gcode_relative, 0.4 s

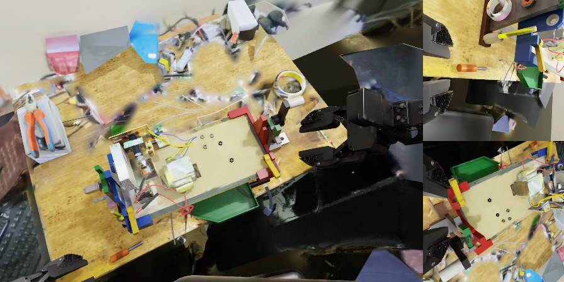R 373 -222 230, 31 55 -77, 94 -30 16, 42. L 227 306 55, 27 -76 -59, -94 -33 0, 31. Camera 157 24 823, 40 -9 -91, -21 -98 0

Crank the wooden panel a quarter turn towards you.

T1 G91 G1 X38.3 Y-17.4 Z20.2 A0.8 B-5.0 C10.6 S46.2
T2 G91 G1 X0.0 Y0.0 Z0.0 A0.0 B0.0 C0.0 S31.2
